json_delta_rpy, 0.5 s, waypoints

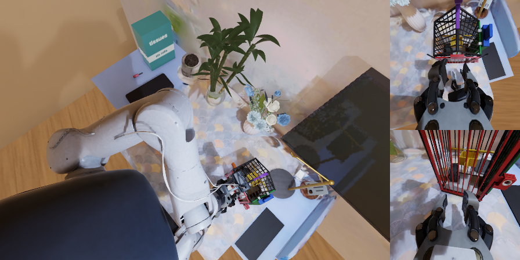R 382 -28 76, 91 34 -24, 35 -94 0, 36. L 397 -21 238, 73 3 -68, 3 -100 -1, 33. Camera 230 -11 1020, 15 33 -93, 91 -41 0

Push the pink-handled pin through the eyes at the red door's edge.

{"right": {"position": {"x": 0.2, "y": 0.0, "z": 0.1}, "grip": 0.30}, "left": {"position": {"x": -23.3, "y": 149.3, "z": 15.5}, "rotation": {"roll": 7.5, "pitch": 23.5, "yaw": -21.2}}}
